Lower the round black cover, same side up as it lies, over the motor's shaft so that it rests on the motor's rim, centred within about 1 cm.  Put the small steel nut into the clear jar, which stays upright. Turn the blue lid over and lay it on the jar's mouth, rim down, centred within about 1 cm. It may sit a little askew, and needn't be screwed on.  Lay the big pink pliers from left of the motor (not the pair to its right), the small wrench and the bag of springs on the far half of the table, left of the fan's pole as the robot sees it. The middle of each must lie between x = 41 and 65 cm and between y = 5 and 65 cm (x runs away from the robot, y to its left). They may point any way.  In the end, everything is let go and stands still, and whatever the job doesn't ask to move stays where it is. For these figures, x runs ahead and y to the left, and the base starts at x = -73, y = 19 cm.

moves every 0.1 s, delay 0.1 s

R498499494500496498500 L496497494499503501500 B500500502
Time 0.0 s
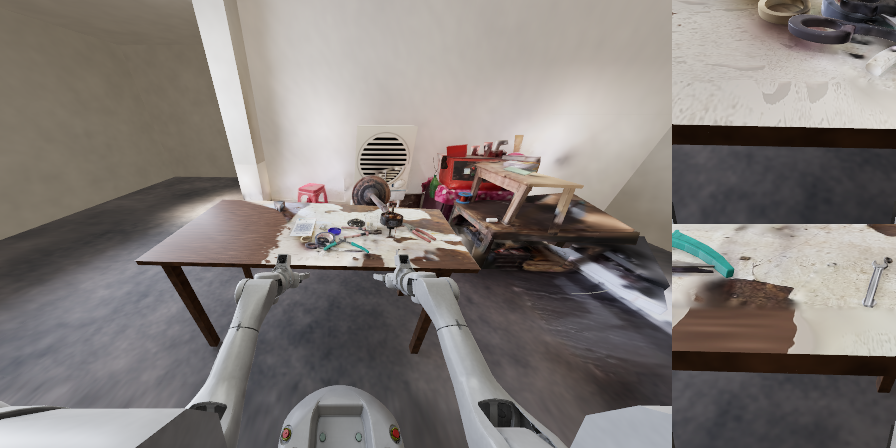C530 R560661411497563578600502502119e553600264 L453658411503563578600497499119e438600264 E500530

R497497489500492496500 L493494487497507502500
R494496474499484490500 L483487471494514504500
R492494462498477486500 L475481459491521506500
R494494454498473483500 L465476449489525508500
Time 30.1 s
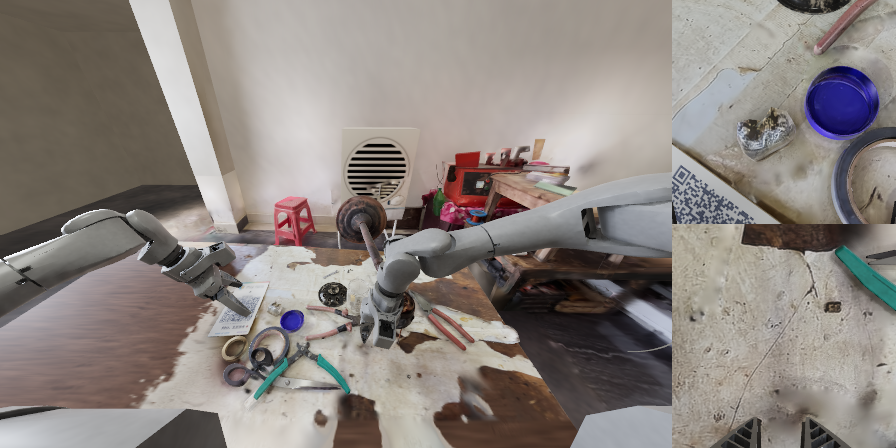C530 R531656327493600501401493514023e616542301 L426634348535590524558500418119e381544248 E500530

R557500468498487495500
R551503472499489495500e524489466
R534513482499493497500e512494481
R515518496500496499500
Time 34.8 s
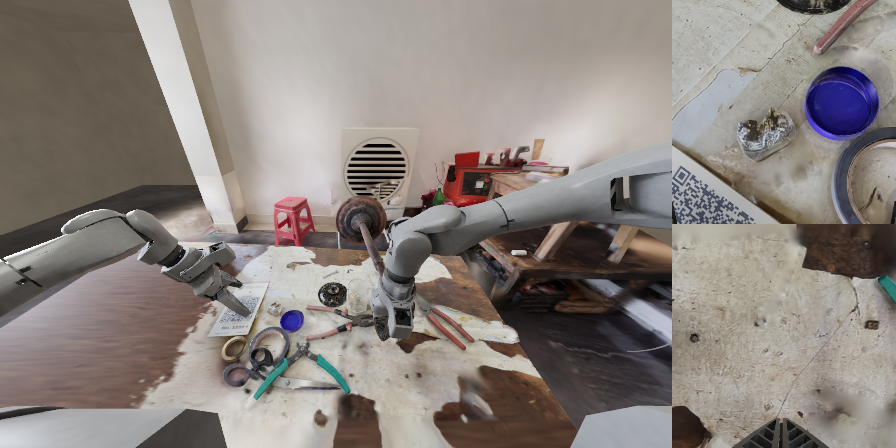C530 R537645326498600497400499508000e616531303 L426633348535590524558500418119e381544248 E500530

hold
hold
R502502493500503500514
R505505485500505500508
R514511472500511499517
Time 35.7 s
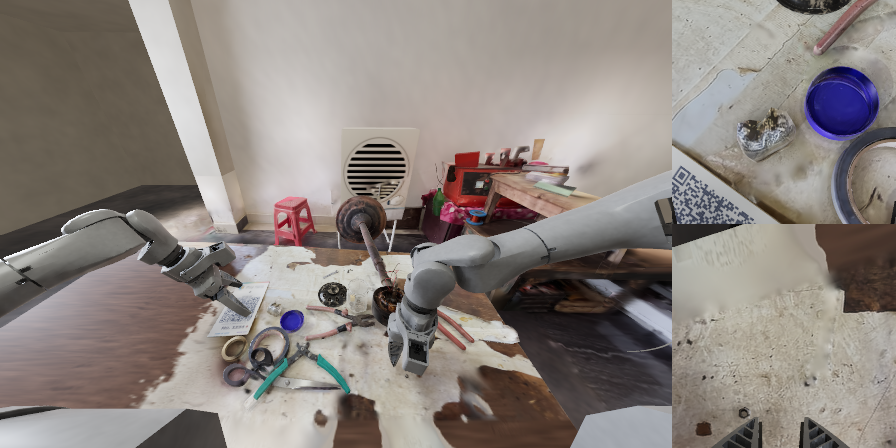C530 R549654312500600495405502531022e624534294 L426633348535590524558500418119e381544248 E500530

R515530503501507500500
R507527499
R502520497
R500510498
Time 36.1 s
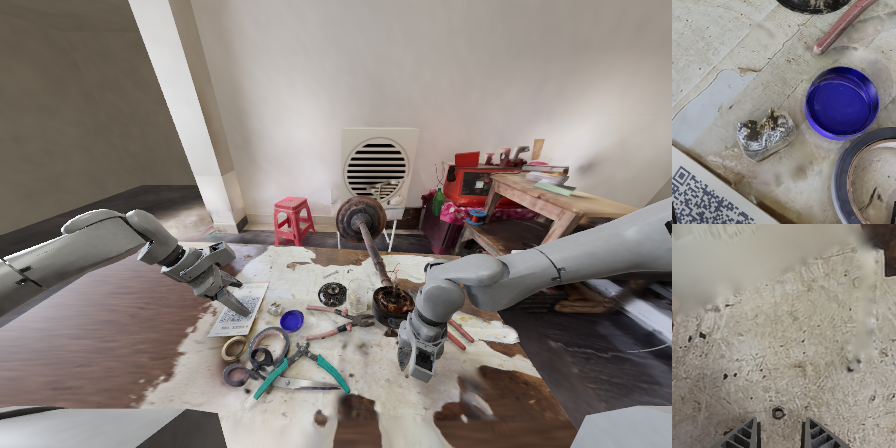C530 R555663313500600497408501540023e627537289 L426633348535590524558500418119e381544248 E500530

R500504499
hold
hold
R500506499500500500495
R500511499500500500495
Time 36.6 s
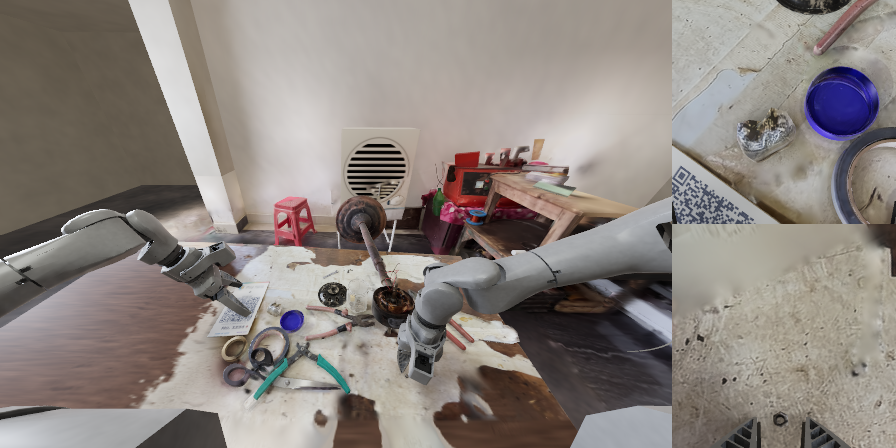C530 R555665313500600496408501540022e626539289 L426633348535590524558500418119e381544248 E500530

R501512499500500500494
R501512498
R501508498
R500505499
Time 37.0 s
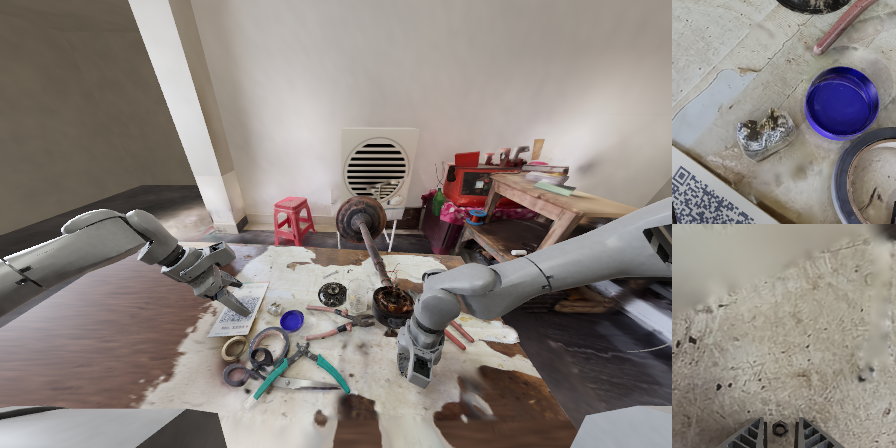C530 R555669313500600496408501540016e625540290 L426633348535590524558500418119e381544248 E500530

R500503500
R500502500
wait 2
R500502500500500500495
R500502500500500500495
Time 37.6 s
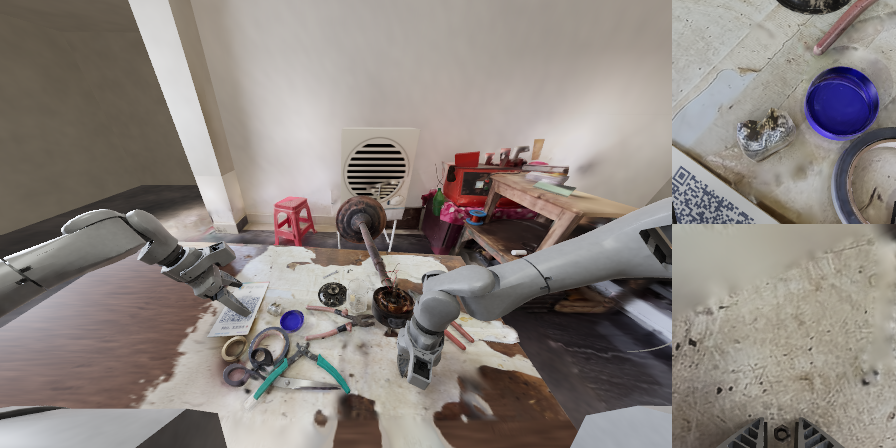C530 R555670313500600496408501540014e625541290 L426633348535590524558500418119e381544248 E500530

R501501500500500500495
R501500500500500500495
R501500499500500500495
R500500499500500500495
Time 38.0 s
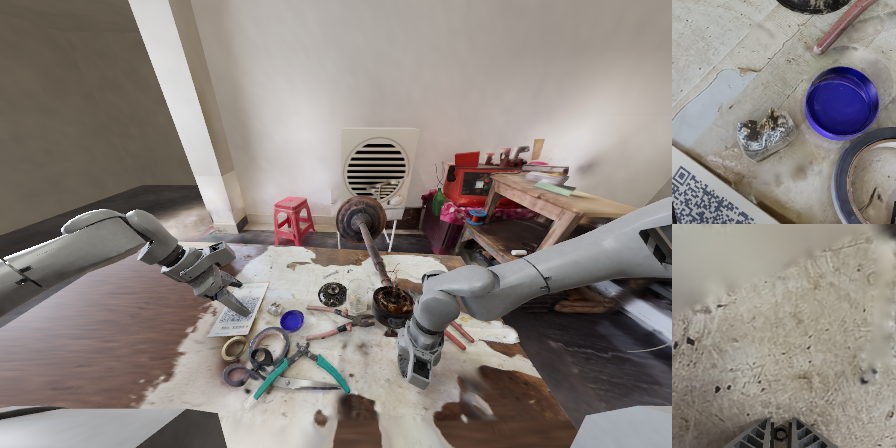C530 R555670313500600496408501540008e625541290 L426633348535590524558500418119e381544248 E500530

R500501499500500500495
R500500499500500500495
R500500499500500500507
hold
hold
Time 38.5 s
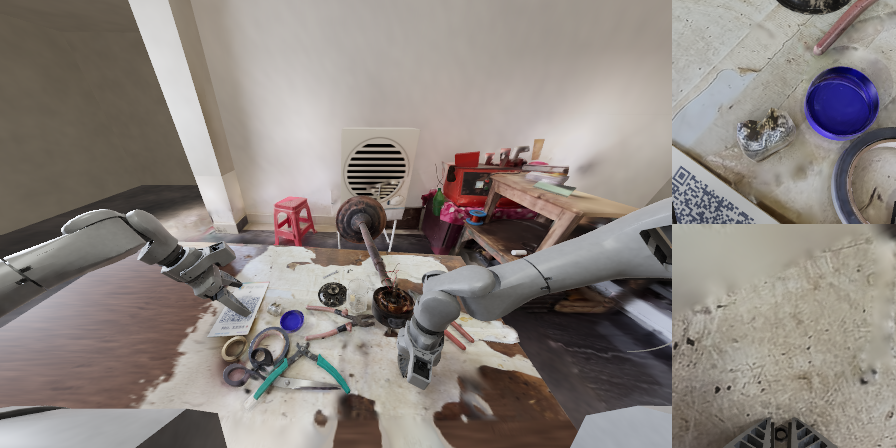C530 R555670313500600497408501540008e625541290 L426633348535590524558500418119e381544248 E500530

hold
R500493499
R500486500
R495471506
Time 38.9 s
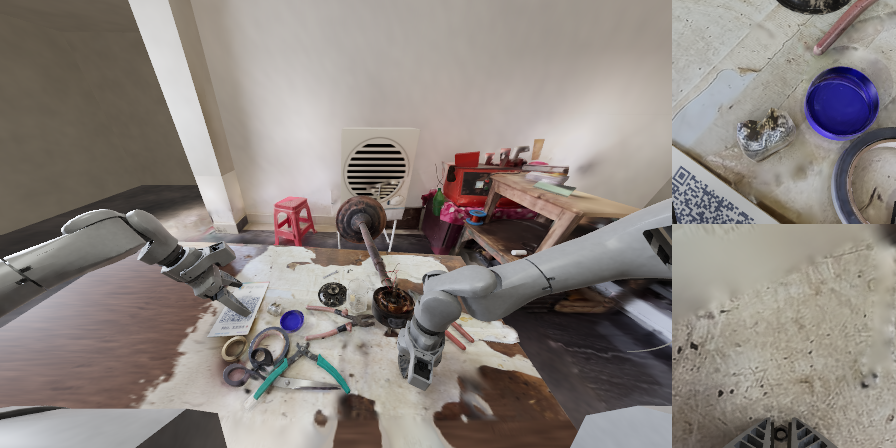C530 R555669312500600496408501540008e625540290 L426633348535590524558500418119e381544248 E500530

R489459509
R471456524502500501500
R459460533502500502500
R454466538502500502500
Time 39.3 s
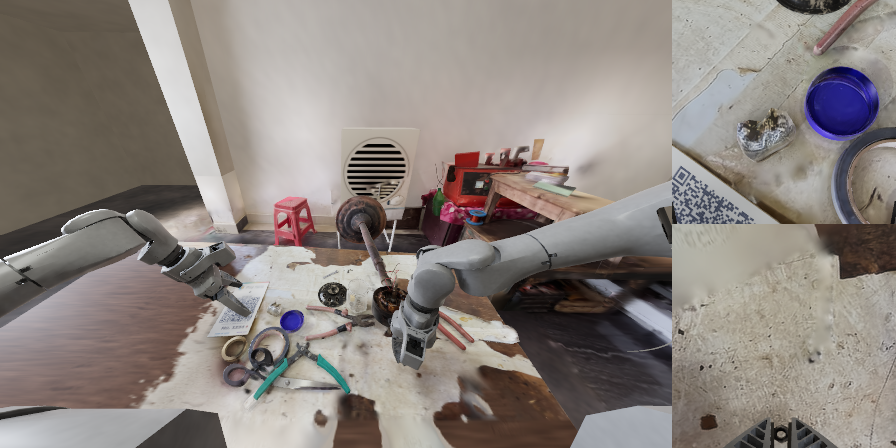C530 R547654318499600497409500541008e623535294 L426633348535590524558500418119e381544248 E500530

R454469542e463481541
R461472549502500501500e464480535
R465472559503500502500
R476477564503501503500
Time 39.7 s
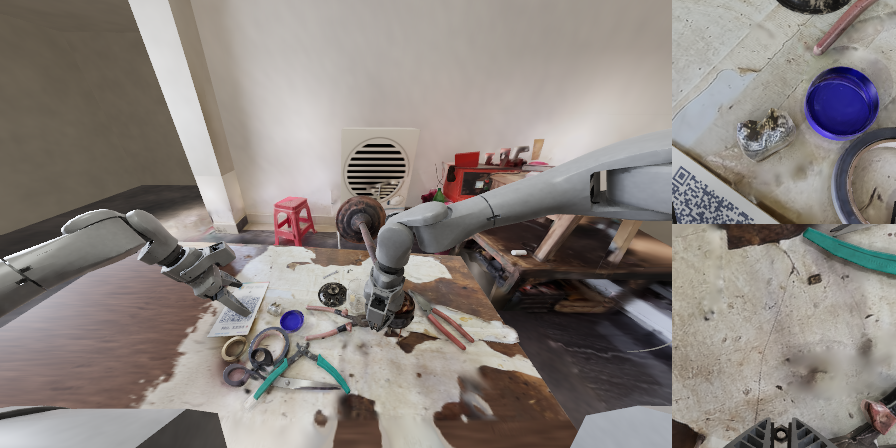C530 R532644332497600498409498541008e611529308 L426633348535590524558500418119e381544248 E500530

R487483567502501502500
R495487563501501502500
R497490559501500502500
R498496544500500502500e481498510
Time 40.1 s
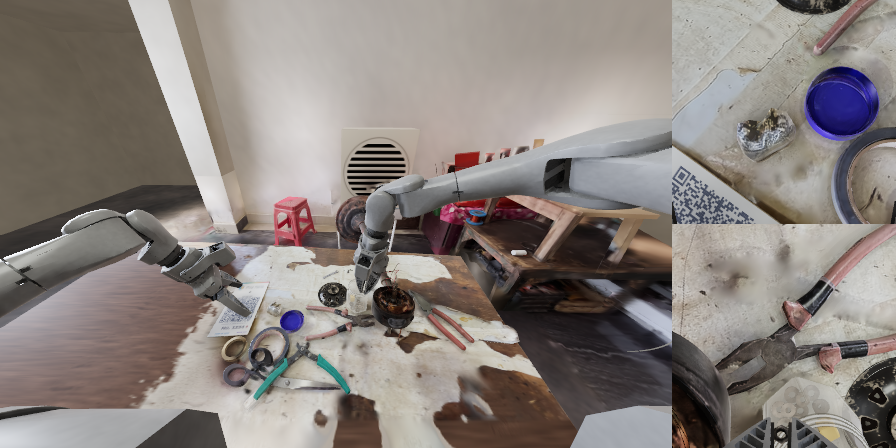C530 R526636363494600503410493543008e601528314 L426633348535590524558500418119e381544248 E500530

R497501531e483498509
R496503519501500501500
R494506507
R497507500
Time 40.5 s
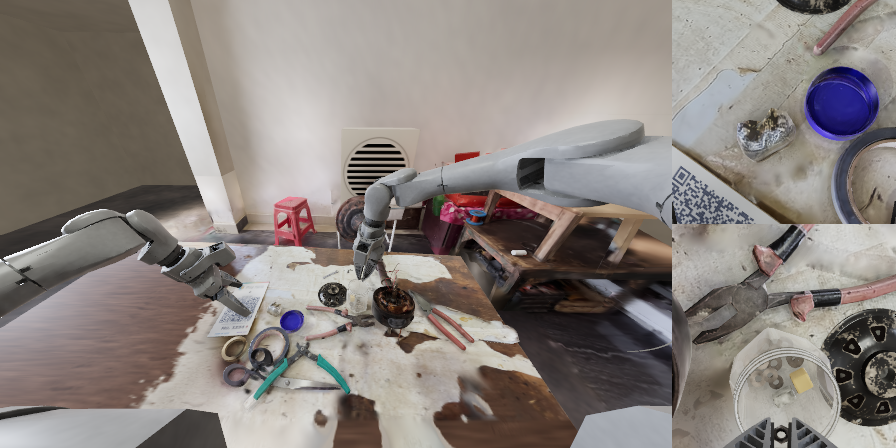C530 R525636374492600503410492543008e595529317 L426633348535590524558500418119e381544248 E500530

R499502501
hold
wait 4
R498507501
R497515501
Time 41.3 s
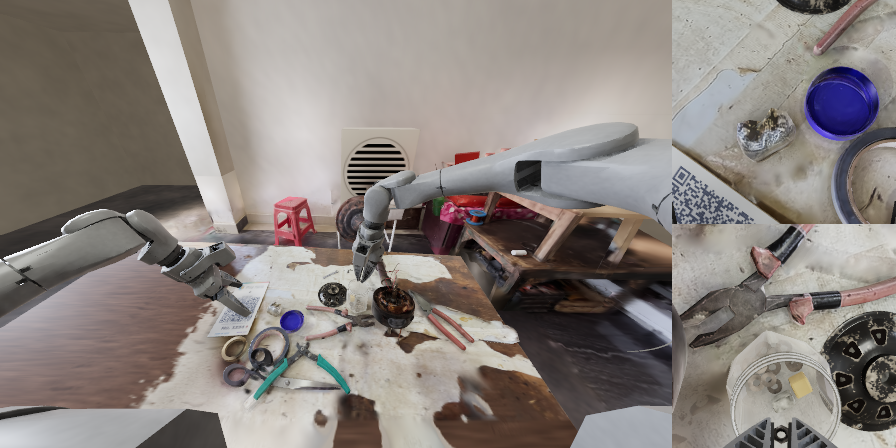C530 R525638374492600503410491543008e595530317 L426633348535590524558500418119e381544248 E500530

R496528501
R494536501
R495538499
R496536499
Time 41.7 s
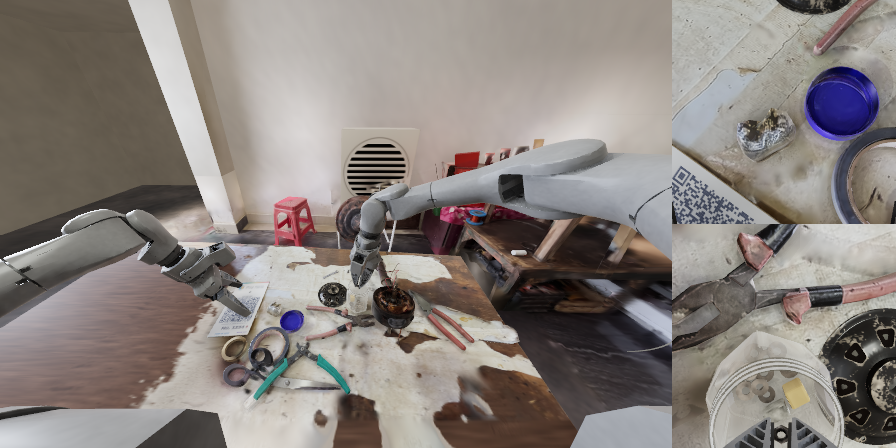C530 R523649376492600504410491543008e592535318 L426633348535590524558500418119e381544248 E500530

R498527499
R498519498
R499509498499500500514
R499504498499500500505
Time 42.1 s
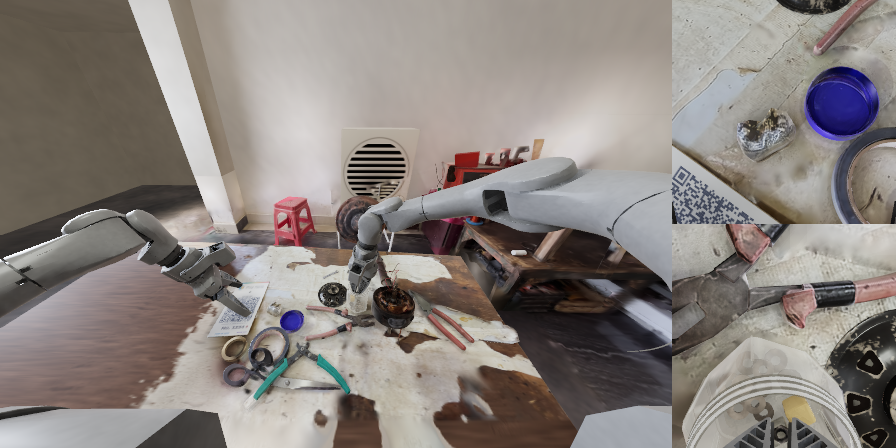C530 R522657376492600504410491543008e589541319 L426633348535590524558500418119e381544248 E500530

R499501498
R499501498
R500500498
R499500498
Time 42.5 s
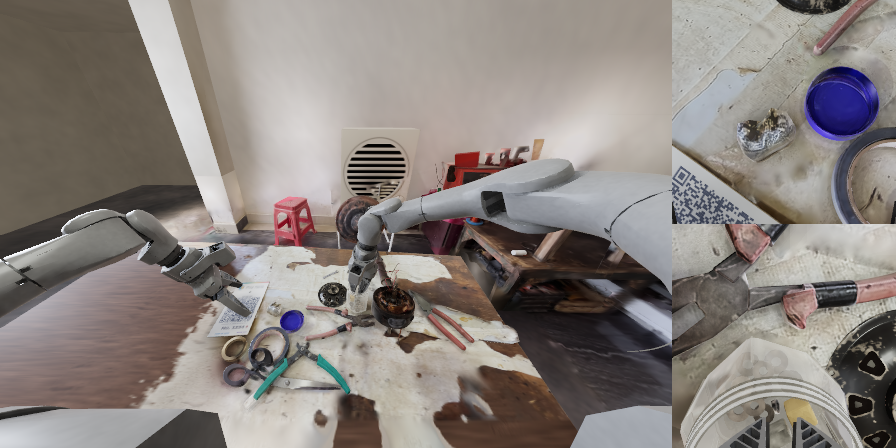C530 R522658376492600503410492543013e588541319 L426633348535590524558500418119e381544248 E500530

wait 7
R501492499
R501483499
R503461501
R504444501
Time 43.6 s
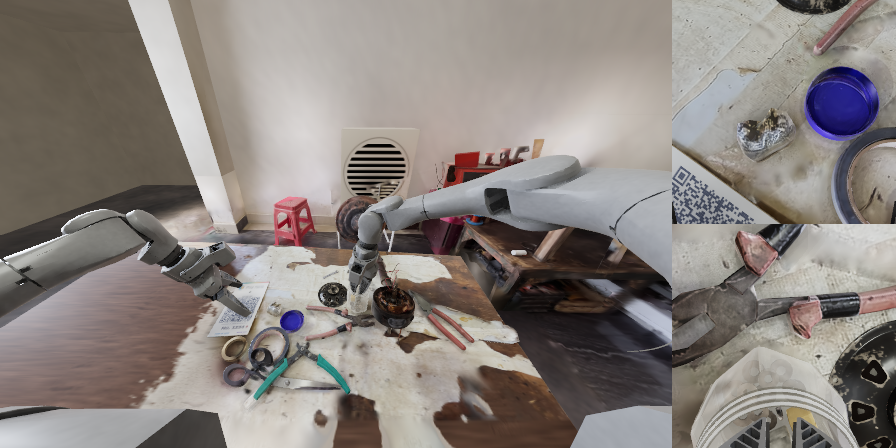C530 R523654374492600501410493543013e590539318 L426633348535590524558500418119e381544248 E500530

R509446506500508503507
R514455508499516505507
R521471511496525508517
R524481513494532510514
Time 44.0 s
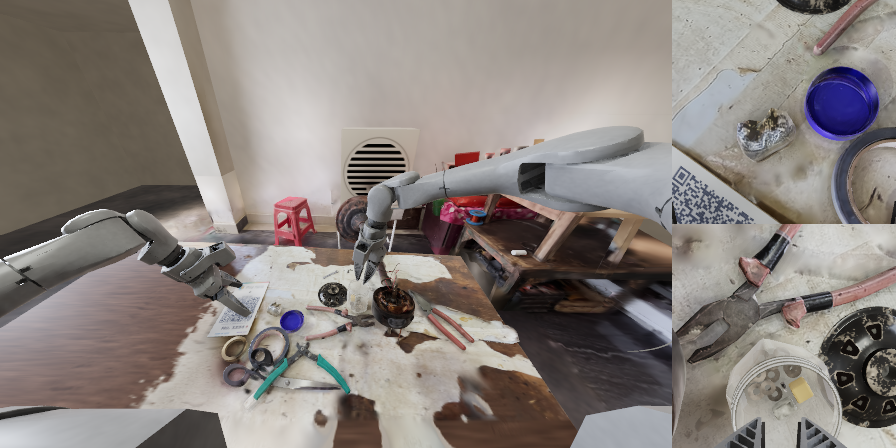C530 R526638373489599500415490553018e597530317 L426633348535590524558500418119e381544248 E500530

R528488513493535510521
R527489512493535510515
R519493512493535510520
R513496512492535510515
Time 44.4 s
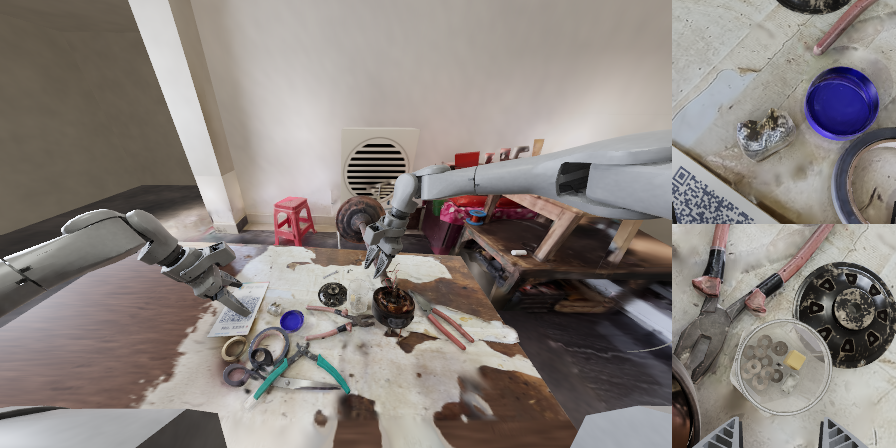C530 R535631377472596499457488589047e607531311 L426633348535590524558500418119e381544248 E500530

R492506511492532509516
R475515513493531508510
R455525509495523506506
R443532506496515504500
